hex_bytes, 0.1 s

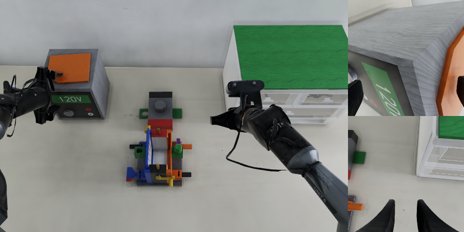R 169 643 379, -5 82 57, 100 2 7, 22. L -357 696 497, 20 66 73, 19 -75 63, 99. Camera 865, 0 86 51, 100 0 0

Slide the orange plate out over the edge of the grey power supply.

800800800800800800C7C8007ED813800800800008
